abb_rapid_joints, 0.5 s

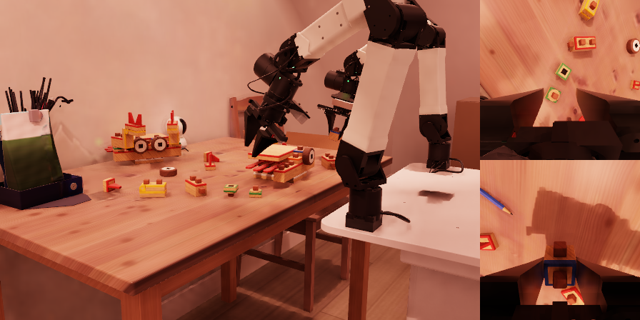R joints -8 95 64 -47 -10 -106, 339 -325 86, 21 15 -97, -96 -14 -23, 31. L joints -18 73 49 -38 -12 103, 304 241 133, 48 5 -87, 78 -49 40, 45. Camera -296 1139 334, 56 -80 -21, -82 -58 0
T_ROB_R: MoveAbsJ [-8.1,95.4,64.3,-46.6,-10.1,-106.4], vmax, fine, tool0;
T_ROB_R: g_MoveTo 31.1;
T_ROB_L: MoveAbsJ [-18.2,73.4,49.4,-37.9,-11.6,102.8], vmax, fine, tool0;
T_ROB_L: g_MoveTo 44.8;

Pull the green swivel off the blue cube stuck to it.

T_ROB_R: MoveAbsJ [-7.5,111.1,71.7,-50.6,-9.1,-97.8], vmax, fine, tool0;
T_ROB_R: g_MoveTo 18.9;
T_ROB_L: MoveAbsJ [-6.0,64.3,52.8,-41.2,-0.1,93.8], vmax, fine, tool0;
T_ROB_L: g_MoveTo 45.0;
